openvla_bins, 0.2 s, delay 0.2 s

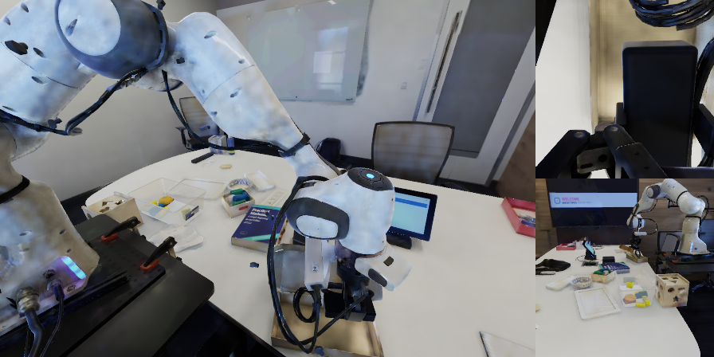R 190 299 511, 6 88 47, 17 -47 86, 54. Camera 633, -2 -89 -46

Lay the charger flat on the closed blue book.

128 129 128 128 129 128 37
